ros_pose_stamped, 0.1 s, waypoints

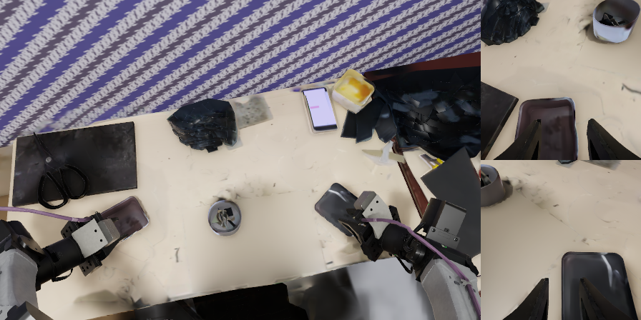R 264 -209 99, 55 61 -57, 75 -67 1, 22. L 242 279 113, 54 -62 -57, -82 -53 -21, 34. Camera 62 27 875, 40 -1 -92, -1 -100 0
right_pose: {position: {x: 0.2643, y: -0.2093, z: 0.0993}, orientation: {x: -0.807, y: -0.364, z: -0.426, w: 0.186}}
right_gripper: {position: 0.0224}
left_pose: {position: {x: 0.2416, y: 0.2785, z: 0.1129}, orientation: {x: 0.754, y: -0.465, z: 0.443, w: 0.134}}
left_gripper: {position: 0.0339}

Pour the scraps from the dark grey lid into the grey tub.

finished: true
